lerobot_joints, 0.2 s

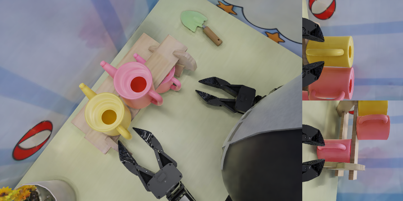R joints 34 -37 47 -94 6 -42 -41, 193 -93 79, 94 32 -12, 32 -95 1, 29. L joints 64 20 -10 -130 0 -24 14, 260 172 201, 98 -15 -9, -15 -99 0, 44. Camera 210 140 764, 11 -14 -98, -77 -64 0
{"right_j1.pos": 33.7, "right_j2.pos": -36.8, "right_j3.pos": 47.0, "right_j4.pos": -94.0, "right_j5.pos": 5.9, "right_j6.pos": -42.3, "right_j7.pos": -41.2, "right_grip.pos": 32, "left_j1.pos": 63.5, "left_j2.pos": 20.0, "left_j3.pos": -9.8, "left_j4.pos": -129.9, "left_j5.pos": -0.1, "left_j6.pos": -24.3, "left_j7.pos": 14.5, "left_grip.pos": 48}

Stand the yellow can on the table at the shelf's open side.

{"right_j1.pos": 34.0, "right_j2.pos": -38.4, "right_j3.pos": 47.1, "right_j4.pos": -94.3, "right_j5.pos": 5.1, "right_j6.pos": -43.4, "right_j7.pos": -40.2, "right_grip.pos": 32, "left_j1.pos": 62.5, "left_j2.pos": 21.5, "left_j3.pos": -10.6, "left_j4.pos": -129.7, "left_j5.pos": 0.1, "left_j6.pos": -24.3, "left_j7.pos": 16.0, "left_grip.pos": 0}
